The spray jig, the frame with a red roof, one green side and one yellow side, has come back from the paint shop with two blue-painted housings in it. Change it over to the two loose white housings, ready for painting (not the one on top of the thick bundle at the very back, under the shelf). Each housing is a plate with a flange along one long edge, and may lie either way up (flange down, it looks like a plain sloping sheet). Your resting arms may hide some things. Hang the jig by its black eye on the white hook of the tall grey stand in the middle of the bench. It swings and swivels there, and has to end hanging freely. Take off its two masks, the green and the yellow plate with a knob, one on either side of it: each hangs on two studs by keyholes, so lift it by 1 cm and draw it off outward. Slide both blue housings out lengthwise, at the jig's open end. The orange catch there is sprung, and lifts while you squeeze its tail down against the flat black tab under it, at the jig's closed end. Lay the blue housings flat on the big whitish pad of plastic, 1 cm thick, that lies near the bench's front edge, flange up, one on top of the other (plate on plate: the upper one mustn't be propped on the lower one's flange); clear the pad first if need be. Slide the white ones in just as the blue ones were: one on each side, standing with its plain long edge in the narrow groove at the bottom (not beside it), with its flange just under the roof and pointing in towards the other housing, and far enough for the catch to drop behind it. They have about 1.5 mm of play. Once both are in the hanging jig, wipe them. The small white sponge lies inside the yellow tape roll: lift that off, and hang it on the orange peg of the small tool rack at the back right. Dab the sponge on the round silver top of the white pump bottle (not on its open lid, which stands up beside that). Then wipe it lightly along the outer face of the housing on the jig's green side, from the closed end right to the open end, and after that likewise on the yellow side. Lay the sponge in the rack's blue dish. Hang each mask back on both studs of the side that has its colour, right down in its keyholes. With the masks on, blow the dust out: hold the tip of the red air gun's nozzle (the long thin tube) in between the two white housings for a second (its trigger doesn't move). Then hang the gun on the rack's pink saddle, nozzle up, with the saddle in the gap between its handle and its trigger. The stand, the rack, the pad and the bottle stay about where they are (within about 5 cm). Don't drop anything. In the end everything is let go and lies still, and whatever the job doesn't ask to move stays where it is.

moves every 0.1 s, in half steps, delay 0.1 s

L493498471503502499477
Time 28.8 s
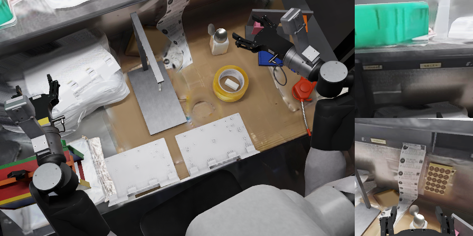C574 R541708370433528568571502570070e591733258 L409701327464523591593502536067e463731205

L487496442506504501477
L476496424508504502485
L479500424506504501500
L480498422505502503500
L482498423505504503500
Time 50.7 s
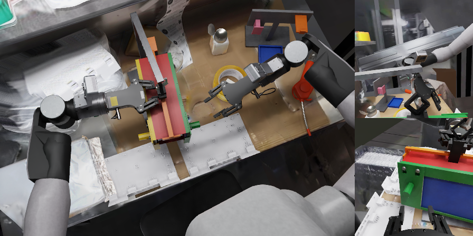C574 R520733320418534454450496586042e626702290 L489712326597505523522505403022e427698230

L497506501
L498506499
L500504500
L500504500
L500504500
L500504500
L500504500
L500504500
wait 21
L500500500500500500521
L500500500500500500521
L500498500501500498518
L500492500
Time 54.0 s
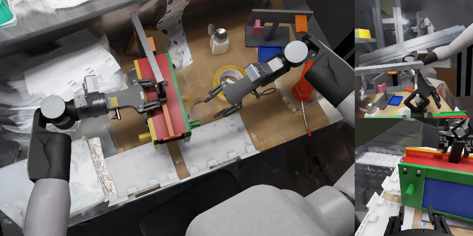C574 R520733320418534454450496586042e626702290 L489714326597506523523504403041e427698230

L500492500
L500492500
L500492500
L472490493
L443488486
Re511474513 L433494488
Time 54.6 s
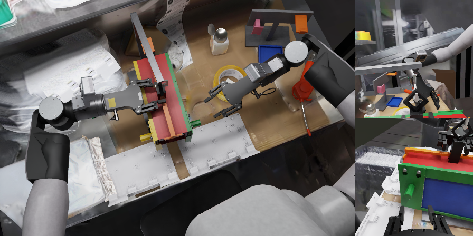C574 R520733320418534454450496586042e626701290 L484712324597502523523504403042e424694229

Re513466517 L443508467498496515500
R504504500 L454512447497496521500
L467500449499496513500
R498500492500506500500 L477512452499496513500
R496500486500512500500e528460495 L480528447497496514500
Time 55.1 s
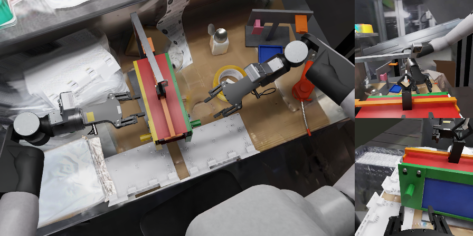C574 R519733320417534456452496588042e628696292 L473716315595516527527505404042e415681220

R499504481500508500500e527456497 L483524453496496511500
R503508479499506497500 L488528456497494510500
R498504478498510499500 L492534457498494512500
R498504478498508499500 L492534457497496510500
R502504485 L499514474
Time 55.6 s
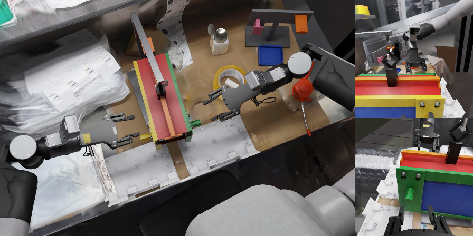C574 R518733316413534464460496592042e634688290 L469726304591528531531504405042e412678209

R500502488500504500500 L501514482500498504500
R498500492500506500500 L503516483500498504500
R500502488500504500500 L502518480498498503500
R500502491 L503514486
R500502491498502499500 L504508489501498503500
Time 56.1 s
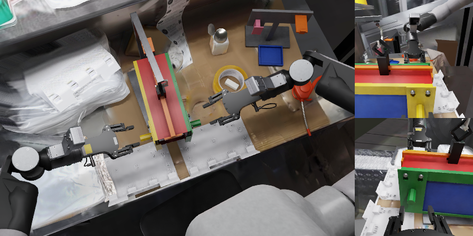C574 R518734315412534467464495593042e636685289 L469731300589532532533504406042e411677204

R499500493 L503506490
R499500493500502500500 L501504489499500502500
R498502495500504500500 L502506492e498490499
R499502493 L501506494501500503500
R501500494 L503502495
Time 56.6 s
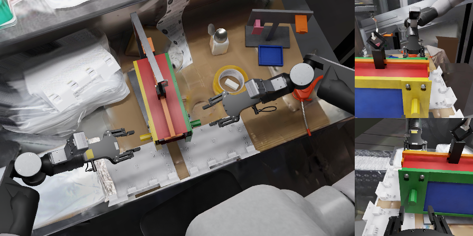C574 R518734314411534470466496594042e637683289 L469735297588535533534504406042e411677203

L504494498
L503492499
L502492501
L502492501
L502492501
L502494501
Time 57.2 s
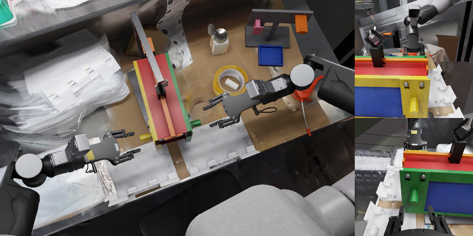C574 R518734314411534469466496594042e637683289 L469735297588535533534504406042e411676203

L502496501
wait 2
R483506490501508498500 L508502509501506498500
R471510481501516498500 L512506516501512498500
R480510475499510497500 L509508517501510498500
R483512481 L514510512
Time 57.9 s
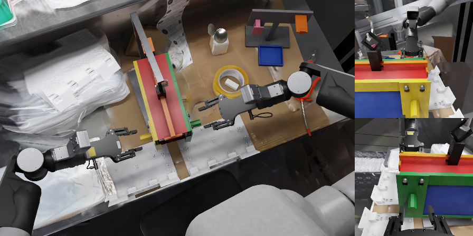C574 R514734312409534477473495596042e637683288 L471735299590533528528505404042e411677207

R480512491 L518510508
R479506493 L522510506
R486502497 L515508502
R488504498 L512510500
R488506498 L512510502
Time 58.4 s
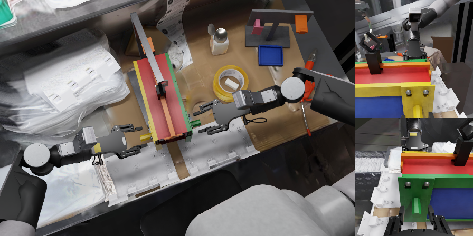C574 R510736310409535476473495596042e636687287 L474736301590533528528506404042e412679209

R488506498 L515510502
R488506498 L515510502
R488506498 L515510502
R489504499 L512508500
R495502502 L507506499
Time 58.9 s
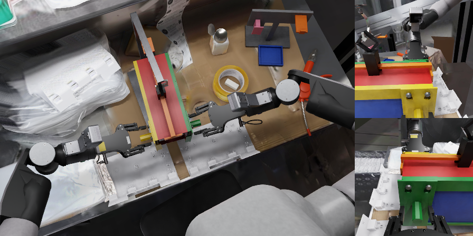C574 R507737309409535476473496596042e635690287 L477737301590533528528506404042e412679210

L503506499
L503506499
L501506498
L501506498
L501506498
L501506498
L501506498
L501504498
hold
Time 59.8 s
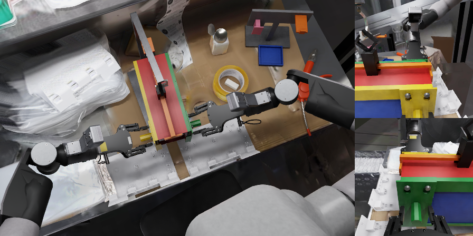C574 R507737309409535477473495596042e634691287 L477737301590533528528505404042e412680211

hold
hold
R500500500500500500460 L500500500500500500460
R500500500500500500460 L500500500500500500460
R500500500500500500471 L500500500500500500471
R500500500500500500484 L500500500500500500484
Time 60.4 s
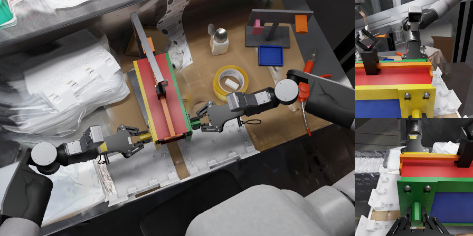C574 R507737309409535476473495596017e634690287 L477737301590533528528505404017e412679210

R500500500500500500484 L500500500500500500484
R500500500500500500484 L500500500500500500484
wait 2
R500496496497500501490 L502496497497500501490
R502490492496500500490 L502490492496500500490
R502486488494500499490 L503486490495500497490
R502484488494498499490 L503484490495500497490
R501484489494500499490 L503484490494500499490
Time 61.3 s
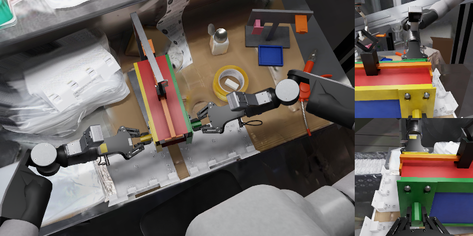C574 R508736308410535475473500596017e635689288 L478736299590533527528501404017e412678209

R501484489494500499490 L503484490494500499490
R502484488496500500490 L502484492495500497490
R502484488495500502490 L503482490495502497490
R502490492 L500488496
R499494497 L500492500
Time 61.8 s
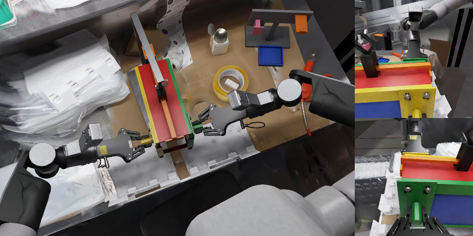C574 R508733305410534473473504596017e636686288 L478733297591534525528495404017e411677208

R498496499 L499496502
R500496500 L499496502
R500496500 L499496502
R500496500 L499496502
L499496502
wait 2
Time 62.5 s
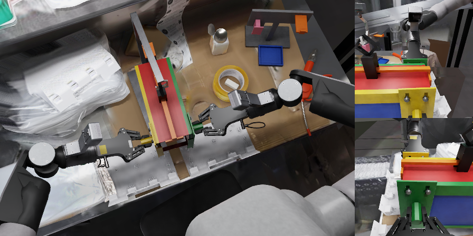C574 R508733305410534473473504596017e636686288 L478733297591533525528495404017e411677208

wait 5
R499500502
R501500503501498498490 L497500501
hold
R502500505
R502500504 L495500502
R504500505 L493500501
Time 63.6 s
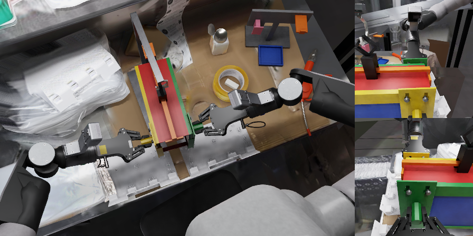C574 R509732305410534473472504596017e636685288 L478733297591533524527495404017e411677208

R509500505 L489500499
R513502505 L488500498
R510504503 L491500500
R505504503 L495500502
hold
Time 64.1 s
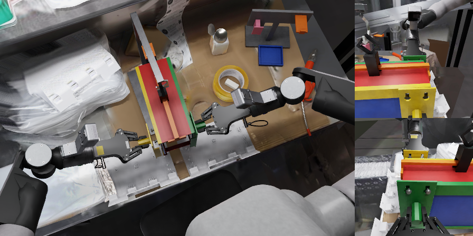C574 R510732306410535473472504596017e637684288 L476733297591533524527495404017e411677207

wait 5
R501500503500496496490
R503498506499490493490
R501498507500494496490
R497500505
R498500499
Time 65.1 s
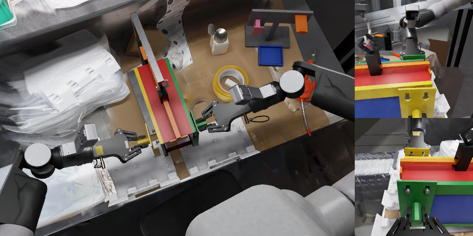C574 R511732307413537469469505595017e636685289 L476733297591533525528495404017e411677207

R499496497
R500498500
R498500503
R499502502
R501502498
